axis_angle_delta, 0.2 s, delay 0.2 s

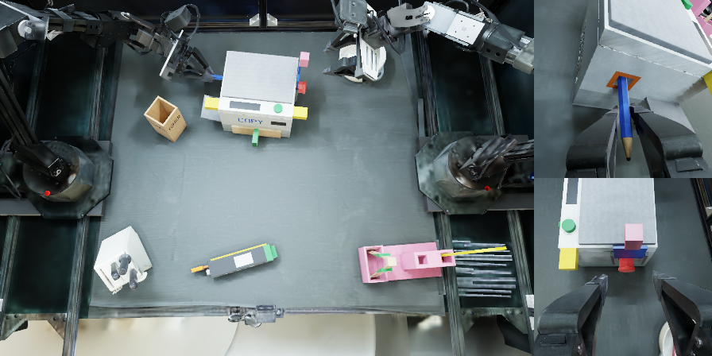R 202 -138 200, 7 70 -71, 100 -9 1, 42. L 240 129 74, -32 -85 -41, -88 11 46, 10. Camera -236 -4 906, 25 0 -97, -1 -100 0

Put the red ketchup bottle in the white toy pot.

right position: -0.1 -3.4 -3.1; rotation: 0.98 -0.01 -0.22 9.3; gripper: 4.3
left position: 0.0 0.0 0.0; gripper: 0.0
